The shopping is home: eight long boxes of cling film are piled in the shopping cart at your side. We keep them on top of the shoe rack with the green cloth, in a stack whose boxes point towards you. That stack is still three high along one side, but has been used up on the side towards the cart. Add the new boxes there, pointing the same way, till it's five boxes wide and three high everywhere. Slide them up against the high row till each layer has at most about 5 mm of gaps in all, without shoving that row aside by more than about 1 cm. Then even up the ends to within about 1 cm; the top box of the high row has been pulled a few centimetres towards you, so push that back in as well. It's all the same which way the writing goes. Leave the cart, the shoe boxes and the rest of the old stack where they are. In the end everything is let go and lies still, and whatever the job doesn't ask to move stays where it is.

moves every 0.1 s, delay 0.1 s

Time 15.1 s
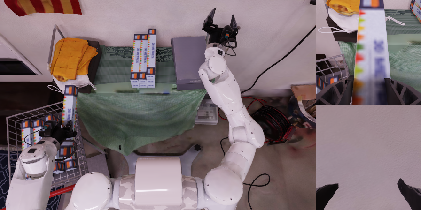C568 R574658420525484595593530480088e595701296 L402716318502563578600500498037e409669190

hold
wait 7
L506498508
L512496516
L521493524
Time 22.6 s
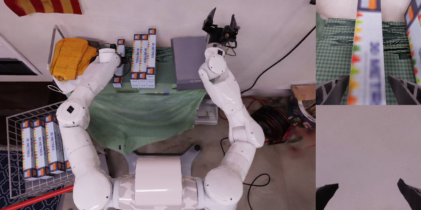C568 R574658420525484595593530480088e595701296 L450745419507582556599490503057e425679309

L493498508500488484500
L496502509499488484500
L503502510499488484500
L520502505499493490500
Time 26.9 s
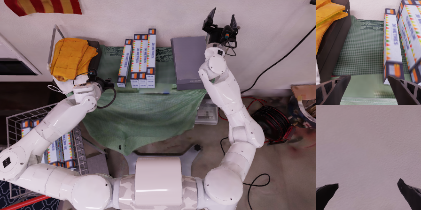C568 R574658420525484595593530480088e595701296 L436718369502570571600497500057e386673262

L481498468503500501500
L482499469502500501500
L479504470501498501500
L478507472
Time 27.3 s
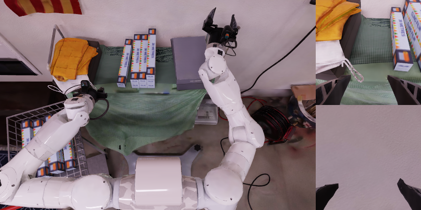C568 R574658420525484595593530480088e595701296 L429717358500568573600500501057e384674248

L477510472499498499500
L475513474498497499500
L475515476498497499500
L475517477498497499500
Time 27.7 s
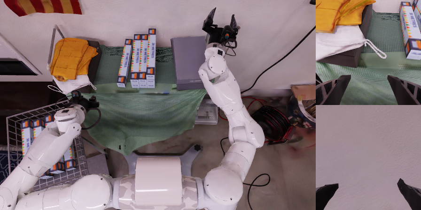C568 R574658420525484595593530480088e595701296 L418721347497568573600500504057e385676231

L474517478497497499500
L474518479497497499500
L473518480497496499500
L473519479497496499500
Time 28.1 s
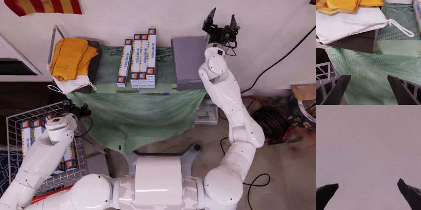C568 R574658420525484595593530480088e595701296 L409727340494570571600500508057e388676221

L473518479497496499500
L474518479497496499500
L474518480497496499500
L473518479497496499500
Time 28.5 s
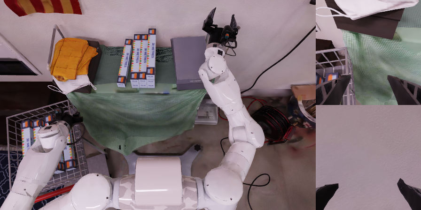C568 R574658420525484595593530480088e595701296 L398733332491572568599500513057e391675212

L473517480498497499500
L474517480498497499500
L473518479497496499500
L474518479497496499500
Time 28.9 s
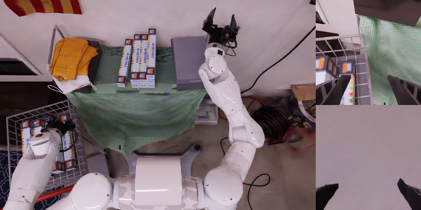C568 R574658420525484595593530480088e595701296 L386741324488575565598500519057e395673206

L474518480497496499500
L474518479497497499500
L474517480498497499500
L474518480498497499500
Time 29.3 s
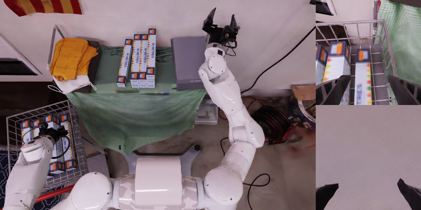C568 R574658420525484595593530480088e595701296 L376746317485577563597500523057e397672203

L475519480498497499500
L478518482498497499500
L486513488
L490512491
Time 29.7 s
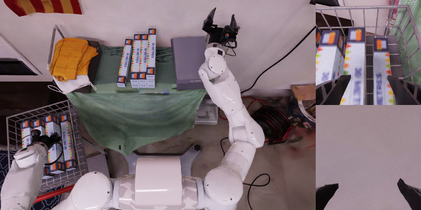C568 R574658420525484595593530480088e595701296 L366753310483578560596500527057e397671202

L492513492
L493513492
L495511495
L497509497
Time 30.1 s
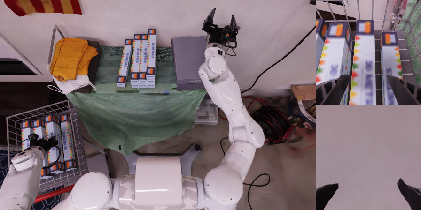C568 R574658420525484595593530480088e595701296 L362758307482578560596500528057e397671202

L498507497
L499506498499501499500
L498507498
L499507498
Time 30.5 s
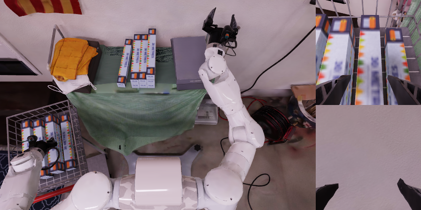C568 R574658420525484595593530480088e595701296 L360760306482578559596500528057e397671203

L499506497
L501503499
L502502500
L503501501
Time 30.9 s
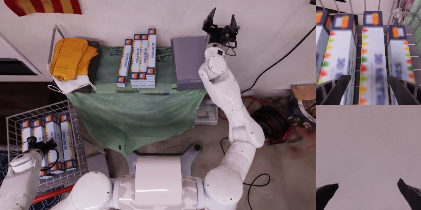C568 R574658420525484595593530480088e595701296 L359761305482579559596500528057e397671203

L503501501
L503501501
L503501501
L503501501
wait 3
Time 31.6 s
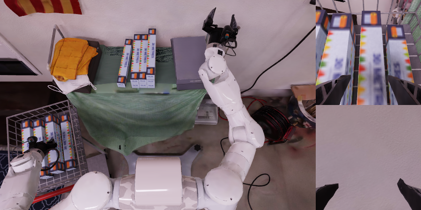C568 R574658420525484595593530480088e595701296 L360762305483579559596500527057e396671204

hold
L500507500
L500513500
L500514499
L500511501
L499509501
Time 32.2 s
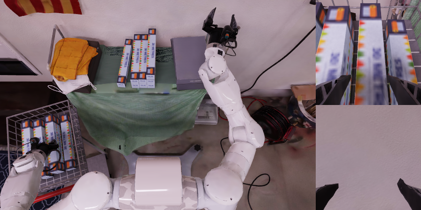C568 R574658420525484595593530480088e595701296 L360767304484579559596499527057e395672205

L499507501
L498506501
L498506501
L498507501
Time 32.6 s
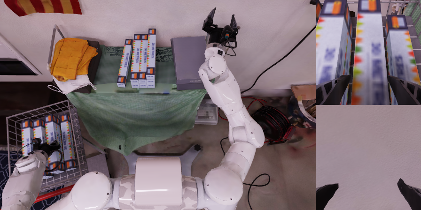C568 R574658420525484595593530480088e595701296 L361770304485579559596499526057e394672207

L498504500
L498501501
L497499501
L497499501
